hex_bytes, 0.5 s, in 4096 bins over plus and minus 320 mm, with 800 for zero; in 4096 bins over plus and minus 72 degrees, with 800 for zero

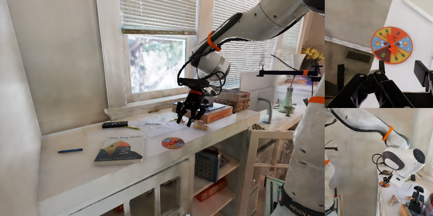R 88 265 649, -46 72 -51, -77 -4 64, 50. Camera 332, -1 29 96, 100 2 0

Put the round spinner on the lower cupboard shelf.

8008108107DE810839706
